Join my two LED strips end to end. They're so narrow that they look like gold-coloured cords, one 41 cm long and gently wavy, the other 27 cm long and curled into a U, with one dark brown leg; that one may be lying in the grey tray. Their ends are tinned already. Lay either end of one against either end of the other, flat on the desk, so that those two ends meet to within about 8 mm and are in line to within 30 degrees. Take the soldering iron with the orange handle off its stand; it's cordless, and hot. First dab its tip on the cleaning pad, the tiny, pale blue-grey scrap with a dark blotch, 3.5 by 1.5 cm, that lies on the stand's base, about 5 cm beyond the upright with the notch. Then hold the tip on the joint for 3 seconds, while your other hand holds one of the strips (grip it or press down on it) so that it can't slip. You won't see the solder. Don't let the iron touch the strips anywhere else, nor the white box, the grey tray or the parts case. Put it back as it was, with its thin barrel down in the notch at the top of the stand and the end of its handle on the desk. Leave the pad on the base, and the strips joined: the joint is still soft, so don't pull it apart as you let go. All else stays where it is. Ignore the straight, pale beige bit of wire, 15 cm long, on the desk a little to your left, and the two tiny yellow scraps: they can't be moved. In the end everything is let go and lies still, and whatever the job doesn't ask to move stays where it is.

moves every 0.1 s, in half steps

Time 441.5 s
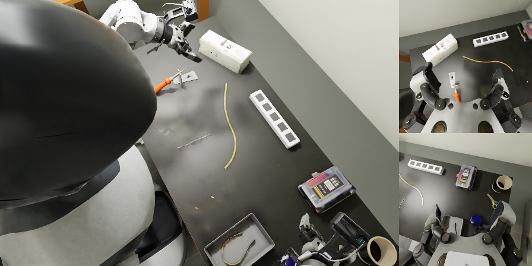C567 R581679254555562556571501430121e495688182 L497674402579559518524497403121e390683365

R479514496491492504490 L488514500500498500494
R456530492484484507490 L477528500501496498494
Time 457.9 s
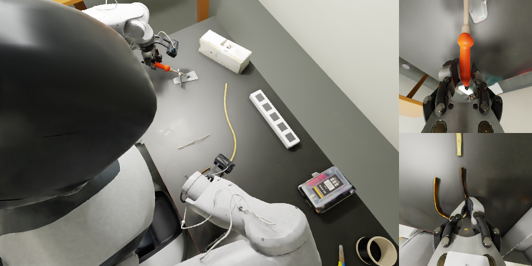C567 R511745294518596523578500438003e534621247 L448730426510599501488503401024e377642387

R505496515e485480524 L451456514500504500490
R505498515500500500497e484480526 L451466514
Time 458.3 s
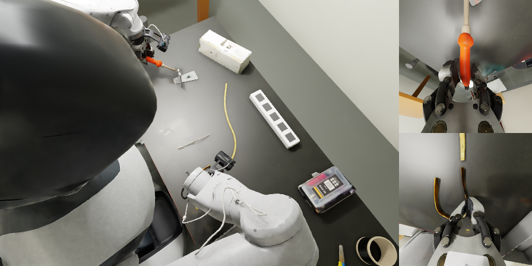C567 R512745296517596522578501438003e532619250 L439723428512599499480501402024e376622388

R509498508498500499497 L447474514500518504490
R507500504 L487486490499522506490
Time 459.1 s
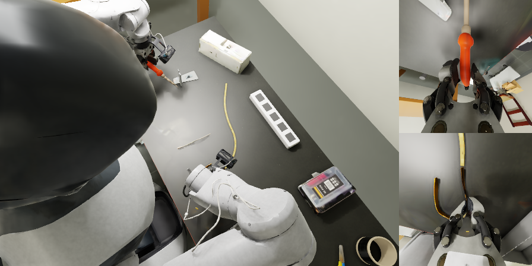C567 R513745297517596521578500438003e530618252 L445721416504600492452495412024e376638387

L578496454496520495490
L575496455496520495490
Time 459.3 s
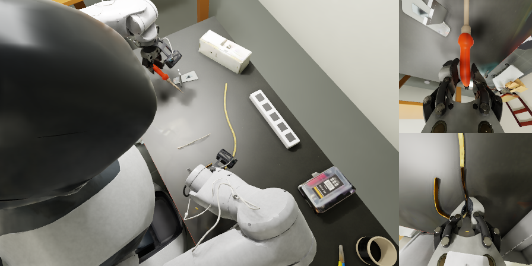C567 R513745298517596521578500438003e530618252 L451721413503600491448494415024e378644387

L570498451495520497490e546530509
L567498452496520500490e551520513
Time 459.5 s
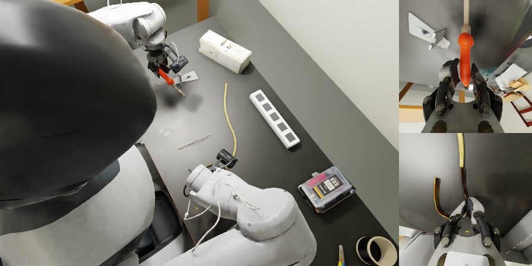C567 R513745297517596521578500438003e530617252 L458722407503599488440492420024e384649388

L565498456497520501490
Re491492511 L568498455497520498490
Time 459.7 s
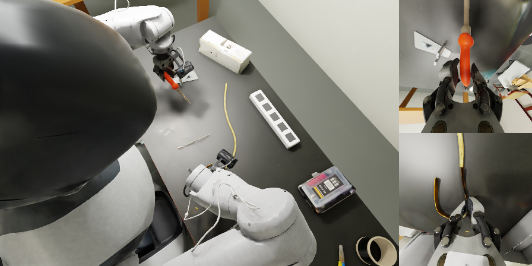C567 R513745297517596521578500438003e530617252 L463722403501599488436491424024e388651389

Re490492513 L566500454497520498490
L566500454496520500490
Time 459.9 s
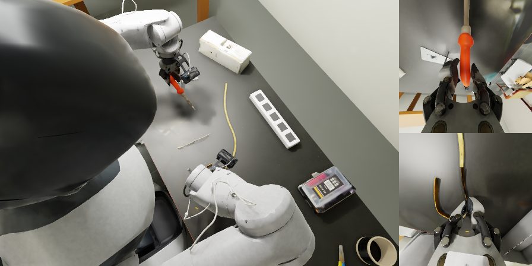C567 R513745298517596521578500438003e529616253 L470722397500599486429490430024e394653389

L563500454497520501490
L564498457497520501490
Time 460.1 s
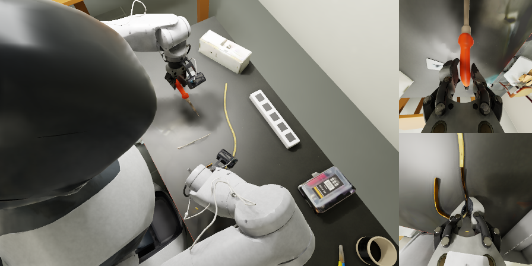C567 R513745297517596521578500438003e529616254 L476723393498599484425489435024e400653390

L563498454497522501490
L564498457497520501490
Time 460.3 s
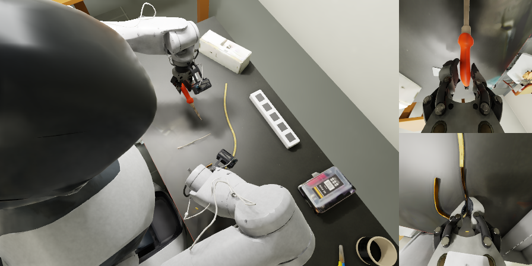C567 R513745297517596521578500438003e529616254 L482723388497599483420487441024e407652391

L563498454497520501490
L562500456497520501490
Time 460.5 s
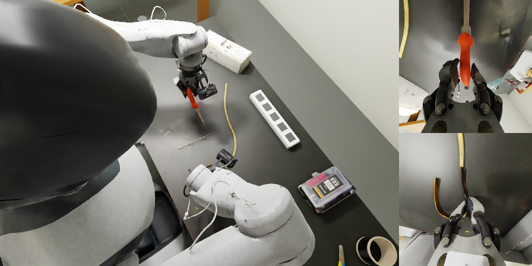C567 R513745297517596521578500438003e529616254 L486723384495598482417486446024e412651391

L563498459497522501490e593392513
Re492494509 L560496467499522502490e606376500
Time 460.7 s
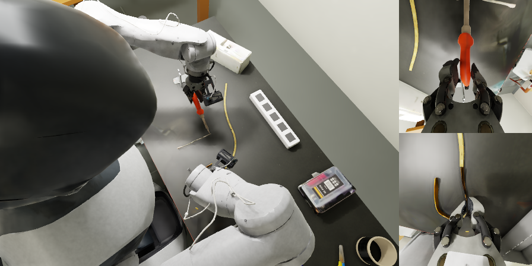C567 R513745297517596521578500438003e529616254 L492724378494598479414485452024e420643393

Re492494509 L561494470502522501490e619374479
L565494472503522502490e629380455
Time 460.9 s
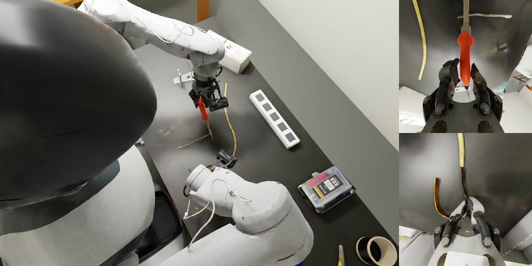C567 R513745298517596521578500438003e528615255 L498725373492597477410483459024e431631392

L562494475505522503490
L560498476505522503490
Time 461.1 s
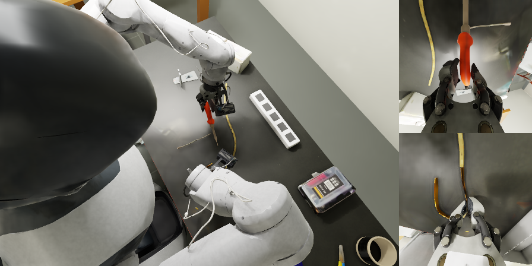C567 R513745298518596521578500438003e528615255 L506725367490597477407482468024e448619383

L559500473504522500490
L558502475504522500490e606462382
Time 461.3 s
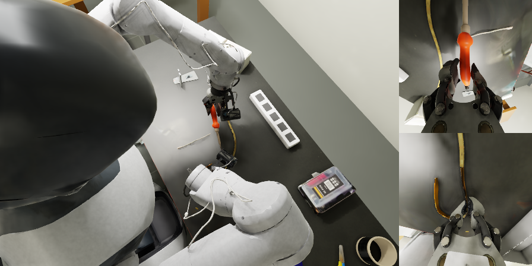C567 R513745298517596521578500438003e528615255 L512725363488596477405482475024e459613372

L551504470502518501490e592482381
L541510479506516501490
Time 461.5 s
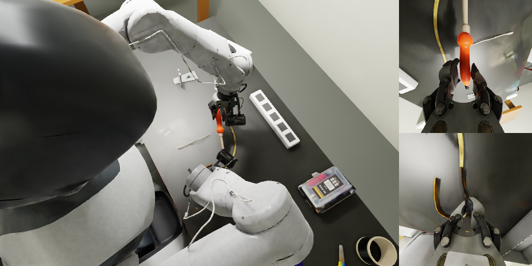C567 R513745297517596521578500438003e528615255 L515725359486596476404481479024e466612363

L529516483504512500490
L521518478502510501490
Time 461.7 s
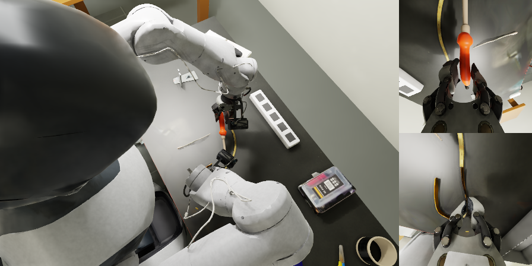C567 R513745297517596521578500438003e528615255 L519727357485596479403481484024e471614356

L517516480500508500490
L514508490
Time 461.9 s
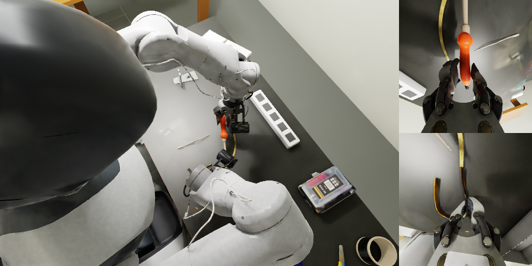C567 R513745297517596521578500438003e528615255 L520729355484596479403481486024e473616353

Re493494507 L509510494
Re492494509 L508510491500502500490
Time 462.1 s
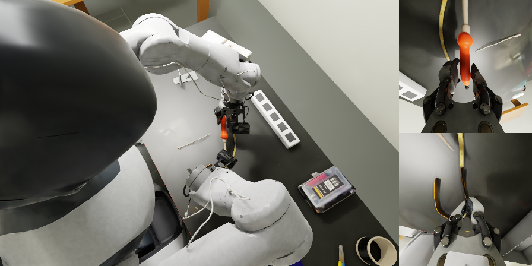C567 R513745298517596522578500437003e528615255 L520730355484596479403481486024e473617352

L506510487
L506508490501504498490
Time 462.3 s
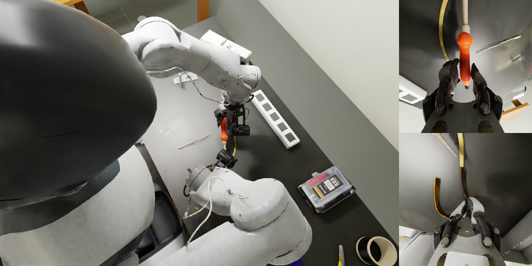C567 R513745298517596521578500438003e527615256 L521731354483596479403480487024e474618351

L507508493
L505508491
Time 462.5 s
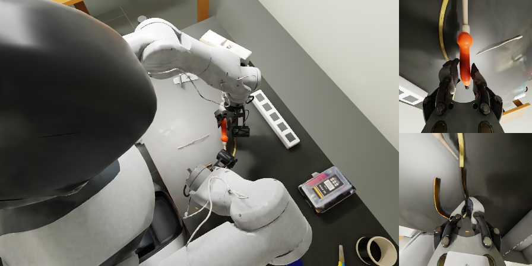C567 R513745298517596521578500438003e527615256 L521732353483596479403481488024e474619350

L506508490500502500490
L507504493e508508484
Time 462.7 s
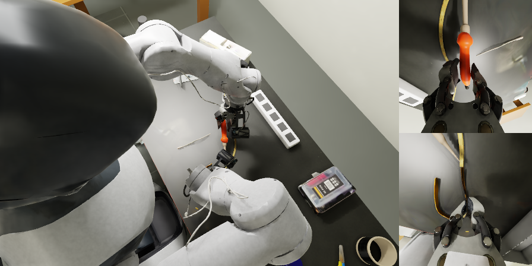C567 R513745297517596521578500438003e527615256 L521733352483596479403480488024e475619349

L507502497e506504487
L504500500
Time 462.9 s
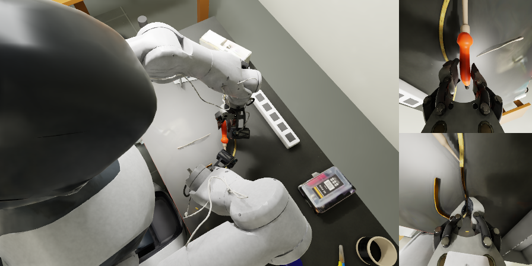C567 R513745297517596521578500438003e527615256 L521733352483596479403480488024e475620348

L504498500
L504498498
L504498498
L504498498
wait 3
R499502502 L498502496
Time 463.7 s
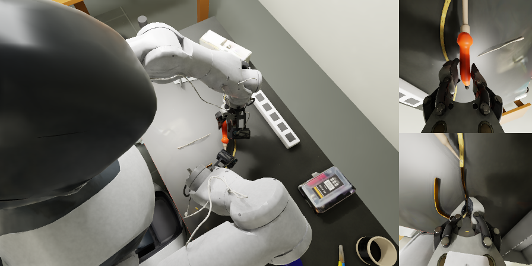C567 R513745298517596521578500438003e527615256 L522733352483596480403481489024e475620348

R500502504 L493504493
L493504493
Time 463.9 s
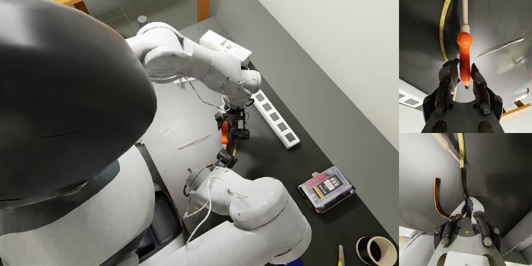C567 R513745298518596522578500438003e527615256 L521733351484597480402481489024e475619348

L493506496
R496502500 L495508497
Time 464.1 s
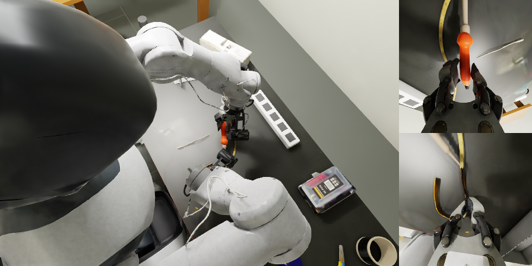C567 R513745298518596522578500438003e527615256 L521734351484597480402481489024e475619348

R497502501 L495508497
L497508498
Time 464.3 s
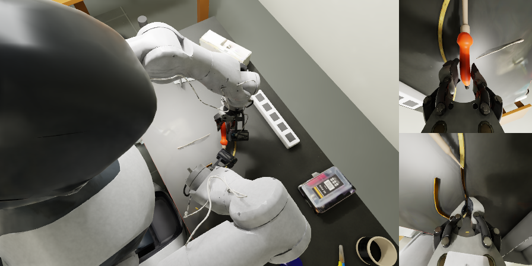C567 R513745298518596521578500438003e527615256 L520734350484597480402481489024e475619348

L498512499
L499510502
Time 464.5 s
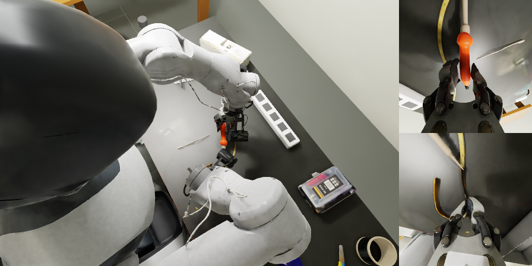C567 R513745298517596521578500438003e527615256 L520735350484596479402481489024e475620348

L499508502
L499504502
